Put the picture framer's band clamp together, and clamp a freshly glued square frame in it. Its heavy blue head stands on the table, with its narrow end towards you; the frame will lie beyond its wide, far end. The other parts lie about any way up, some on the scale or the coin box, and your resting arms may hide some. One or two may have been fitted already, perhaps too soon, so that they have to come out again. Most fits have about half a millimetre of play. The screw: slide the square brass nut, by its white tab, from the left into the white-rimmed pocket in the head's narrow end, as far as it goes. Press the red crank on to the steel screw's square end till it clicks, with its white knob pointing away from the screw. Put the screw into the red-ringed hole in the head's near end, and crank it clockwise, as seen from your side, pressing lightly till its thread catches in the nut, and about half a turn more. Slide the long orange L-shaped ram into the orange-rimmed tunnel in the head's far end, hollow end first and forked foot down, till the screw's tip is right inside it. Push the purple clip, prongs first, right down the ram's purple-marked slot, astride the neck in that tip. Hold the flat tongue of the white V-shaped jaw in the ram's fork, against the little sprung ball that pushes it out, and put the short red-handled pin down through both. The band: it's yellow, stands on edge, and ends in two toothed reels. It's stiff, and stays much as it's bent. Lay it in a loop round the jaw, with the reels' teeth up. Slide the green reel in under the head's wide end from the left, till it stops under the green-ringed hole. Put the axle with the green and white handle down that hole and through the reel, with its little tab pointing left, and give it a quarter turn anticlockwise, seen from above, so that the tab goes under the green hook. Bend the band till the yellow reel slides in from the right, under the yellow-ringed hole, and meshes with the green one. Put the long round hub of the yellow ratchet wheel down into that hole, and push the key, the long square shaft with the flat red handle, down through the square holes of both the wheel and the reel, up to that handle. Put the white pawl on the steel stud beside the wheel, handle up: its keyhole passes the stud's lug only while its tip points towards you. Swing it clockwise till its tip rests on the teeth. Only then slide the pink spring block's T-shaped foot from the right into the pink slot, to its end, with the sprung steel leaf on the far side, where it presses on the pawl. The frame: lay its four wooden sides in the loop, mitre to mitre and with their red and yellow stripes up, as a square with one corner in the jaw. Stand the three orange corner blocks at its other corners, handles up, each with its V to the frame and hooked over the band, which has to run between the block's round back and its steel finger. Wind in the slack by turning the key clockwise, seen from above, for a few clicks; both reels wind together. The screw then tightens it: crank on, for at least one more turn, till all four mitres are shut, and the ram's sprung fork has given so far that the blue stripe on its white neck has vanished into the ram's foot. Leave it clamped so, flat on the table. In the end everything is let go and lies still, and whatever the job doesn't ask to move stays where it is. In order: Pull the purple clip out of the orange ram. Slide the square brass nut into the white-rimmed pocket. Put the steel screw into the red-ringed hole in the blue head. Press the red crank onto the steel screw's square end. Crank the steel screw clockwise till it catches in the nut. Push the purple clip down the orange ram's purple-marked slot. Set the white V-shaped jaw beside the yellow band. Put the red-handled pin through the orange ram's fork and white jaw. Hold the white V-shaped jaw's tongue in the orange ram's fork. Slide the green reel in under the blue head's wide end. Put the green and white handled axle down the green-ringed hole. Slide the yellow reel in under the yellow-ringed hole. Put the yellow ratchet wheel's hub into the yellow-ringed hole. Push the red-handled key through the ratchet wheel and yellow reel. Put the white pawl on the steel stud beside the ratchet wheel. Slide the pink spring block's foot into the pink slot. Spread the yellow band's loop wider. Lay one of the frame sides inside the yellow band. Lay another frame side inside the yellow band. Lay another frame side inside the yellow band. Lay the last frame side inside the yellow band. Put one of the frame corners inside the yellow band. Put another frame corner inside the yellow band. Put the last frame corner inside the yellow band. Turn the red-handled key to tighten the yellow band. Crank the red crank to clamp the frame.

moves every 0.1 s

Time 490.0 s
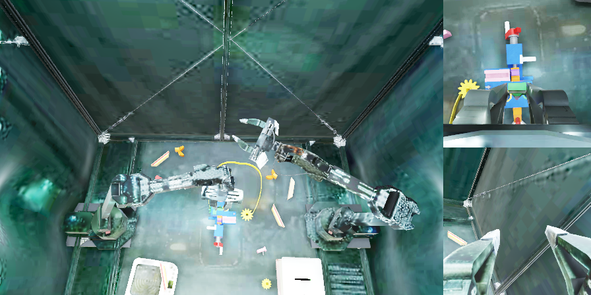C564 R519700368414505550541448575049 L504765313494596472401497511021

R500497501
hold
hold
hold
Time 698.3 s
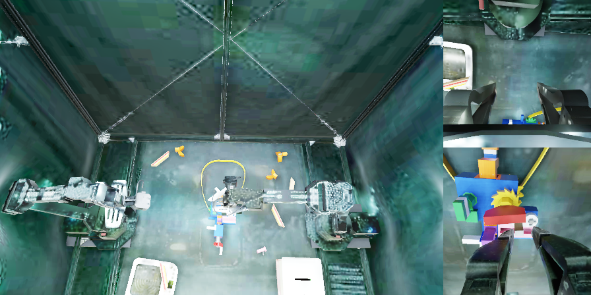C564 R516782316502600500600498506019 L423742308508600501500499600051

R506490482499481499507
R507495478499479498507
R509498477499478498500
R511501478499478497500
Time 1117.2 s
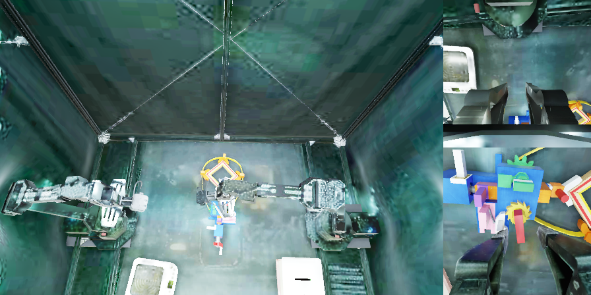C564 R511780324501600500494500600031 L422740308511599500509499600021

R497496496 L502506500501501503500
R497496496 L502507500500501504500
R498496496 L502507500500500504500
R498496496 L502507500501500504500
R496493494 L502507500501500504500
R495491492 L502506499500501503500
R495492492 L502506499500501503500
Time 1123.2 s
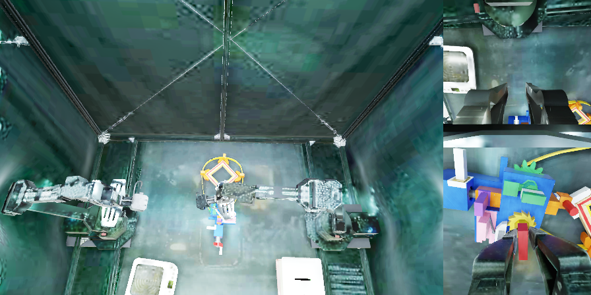C564 R510786323500600500486500599010 L422740308511599501509499600021

L502507500500501504500
L502507500501501504500
L502506500501500503500
L502506499500501503500
L502507499500501504500
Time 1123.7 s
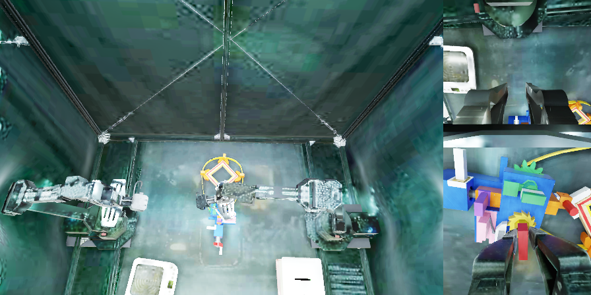C564 R510786323500600500486500599010 L422740308511599501509498600021

L502507500500501504500
R500500501500505500491 L502507500501501504500
R500500500500510500491 L502506500501500503500
R500500500501514500491 L502506499500501503500
R500500500501514500491 L502507500500501504500
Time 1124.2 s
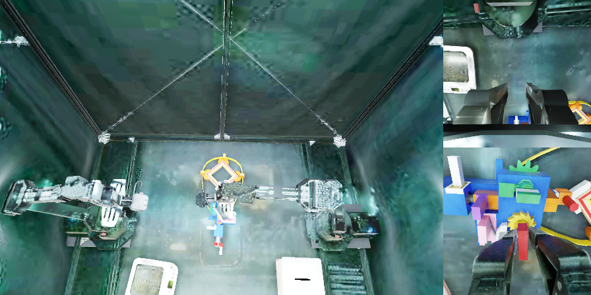C564 R510786323500600500499500600010 L422740308511599501509499600021

R500500500500514500491 L502507500500501504500
R500500500500514500491 L502506500501500503500
R500500501500514500491 L502506500501500503500
R500500500500514500491 L502507500501501504500
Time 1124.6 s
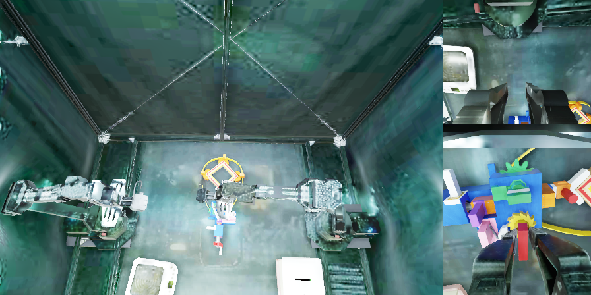C564 R510786323500600500515500599010 L422740308511599501508498600021

R500500500500514500491 L502507500500501504500
R500501500501514500491 L502506499500501503500
R500501500501514500491 L502506499500501503500
R500500500500514500491 L502507500501501504500
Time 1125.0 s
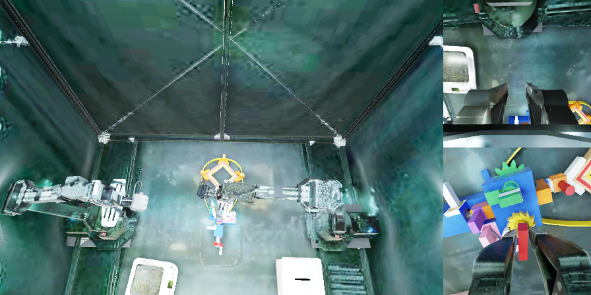C564 R510786323500600500532500595010 L422740308511599500509499600021

R500501500500514499491 L502507500501501504500
R500501500500514499491 L502506500500501503500
R501501500500514499491 L502506499500501503500
R500501500500515500491 L502507499500501504500
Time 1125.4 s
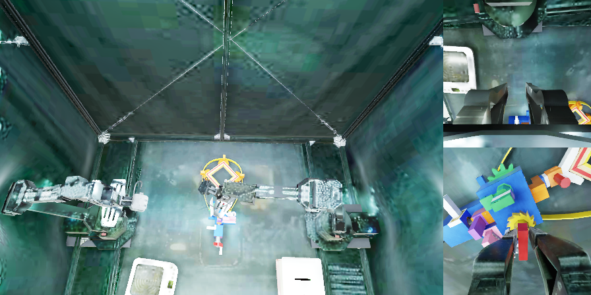C564 R511786323500600500548500588010 L422740308511599501509498600021

R500501500500514500491 L502507500501500504500
R501501500500514500491 L502507500501500504500
R501500500501514500491 L502506500500501503500
R500500500501515500491 L502506499500501503500
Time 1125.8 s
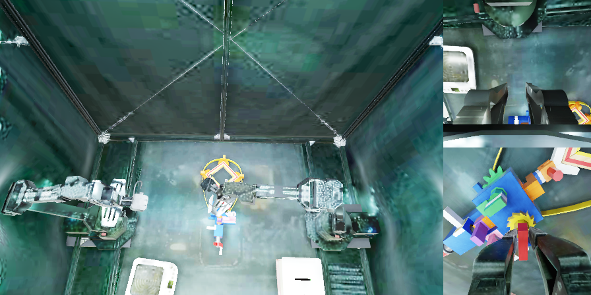C564 R511786323499600500561500579010 L422740308511599501509498600021

R500500500500514499491 L502507499500501504500
R500500500500514499491 L502507500501500504500
R500500500500514499491 L502507500501500504500
R500500500500515500491 L502507500500501504500
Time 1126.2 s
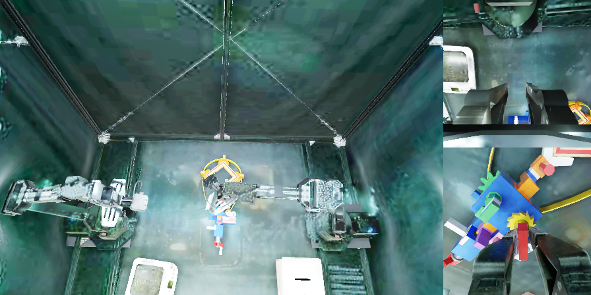C564 R511786323500600500574500568010 L422740308511599501508498600021

R500500500500514500491 L502506499500501503500
R500500500500514500491 L502507499500501504500
R501501500500515499491 L502507500501501504500
R501501500500515499491 L502507500501501504500
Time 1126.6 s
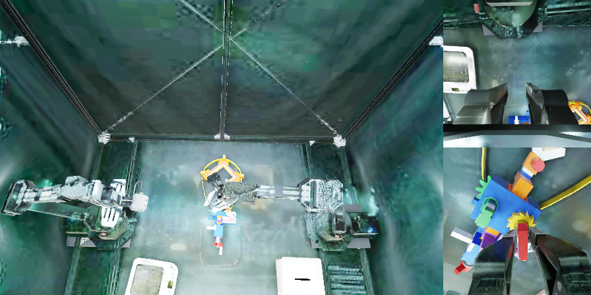C564 R511786323500600500586500552010 L422740308511599501509499600021

R500500499500515500491 L502506500500501503500
R501501500500514500491 L502506499500501503500
R501500500501514500491 L502507499500501504500
R500500500500515500491 L502507500501500504500
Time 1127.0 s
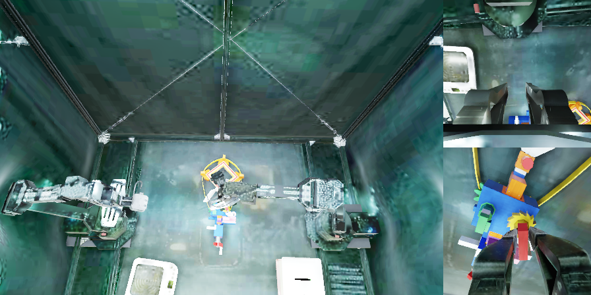C564 R511786323500600500593500536010 L422740308511599500509499600021

R501501500500515499491 L502507500501500504500
R500500500500515499491 L502506500500501503500
R500500500500515500491 L502506499500501503500
R500500500500515500491 L502507499500501504500
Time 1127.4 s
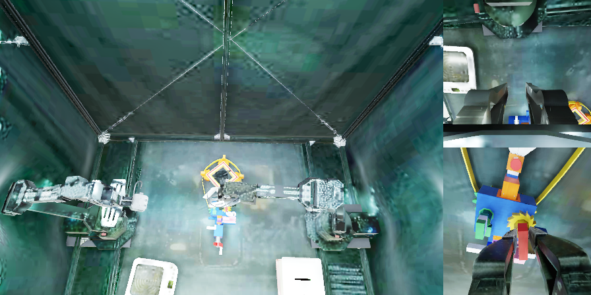C564 R511786323500600500598500522010 L422740308511599501509498600021

R500500500500515500491 L502507500501500504500
R501500500500515500491 L502507500501500504500
R500500500500515500491 L502506500500501503500
R500500500500515500491 L502506499500501503500
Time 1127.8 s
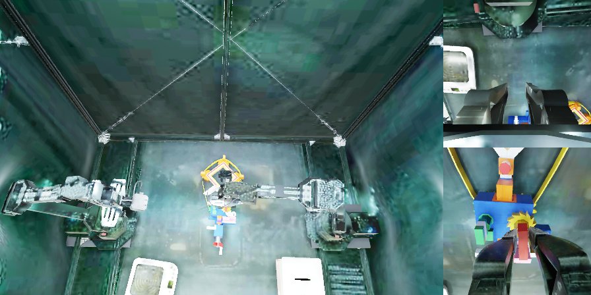C564 R511786323500600500600500502010 L422740308511599501509498600021

R500500500500515500491 L502507499500501504500
R501500500501515500491 L502507500501501504500
R500500500500515500491 L502507500501501504500
R500500500500515499491 L502506500500501503500
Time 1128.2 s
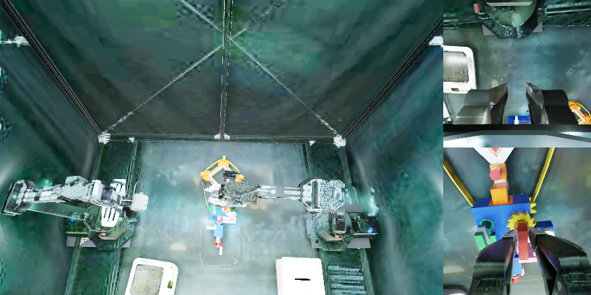C564 R511786323500600500599500485010 L422740308511599501509498600021

R500500500500510499491 L502506499500501503500
R500500500500505500491 L502507499500501504500
L502507500501500504500
L502506500501500503500
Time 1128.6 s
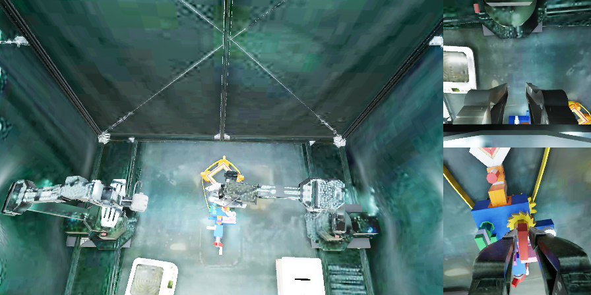C564 R511786323500600499598500481010 L422740308511599501509498600021

L502507500500501504500
L502507499500501504500
L502507499500501504500
L502506500501500503500
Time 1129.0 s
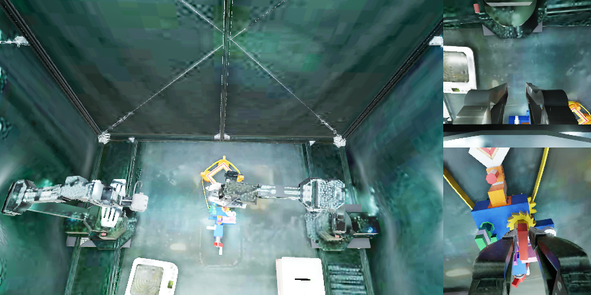C564 R511786323500600499598500479010 L422740308511599500509499600021

L502506500501500503500
L502507500500501504500
L502507499500501504500
L502506499500501503500
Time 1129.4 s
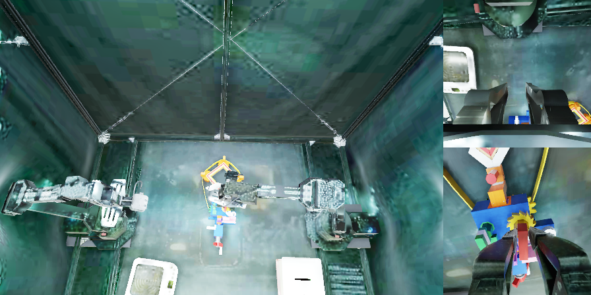C564 R511786323500600499598500479010 L422740308511599500509499600021

L502506500501500503500
L502507500501500504500
R500500500500500500517 L502507500500501504500
R500500500500500500517 L502507500500501504500
R500500500501499500513 L502506500500501503500
